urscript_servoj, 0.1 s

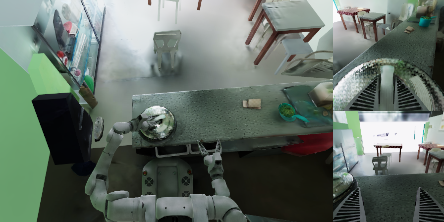R joints -143 3 8 -167 5 -25 6, 359 -256 333, 93 1 -36, 1 -100 0, 119. L joints 61 41 12 -112 -18 43 -48, 562 82 234, 44 -69 -57, -85 -53 0, 32. Camera 45 37 1450, 43 -2 -90, -2 -100 1
servoj([-2.4935, 0.0551, 0.1440, -2.9162, 0.0839, -0.4348, 0.1011]) # right
rq_move(3) # right
servoj([1.0683, 0.7145, 0.2077, -1.9461, -0.3096, 0.7589, -0.8318]) # left
rq_move(188) # left

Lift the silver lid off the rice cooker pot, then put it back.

servoj([1.0799, 0.7118, 0.2179, -1.9161, -0.3018, 0.7200, -0.8365]) # left
rq_move(255) # left
